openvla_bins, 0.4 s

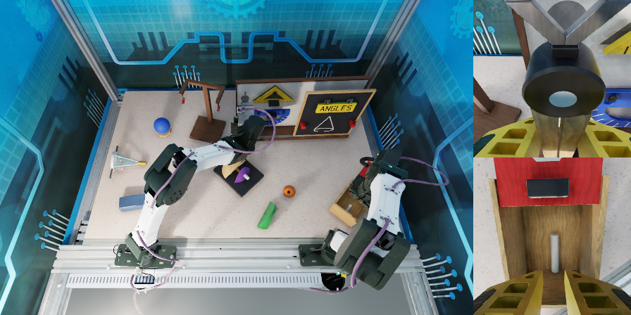R 415 137 901, 12 38 92, 74 59 -34, 17. L 29 -150 1020, -2 -64 77, 100 -2 0, 26. Camera 961, -1 -50 -87

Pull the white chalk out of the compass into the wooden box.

128 128 128 128 128 128 45 128 128 128 128 128 128 40
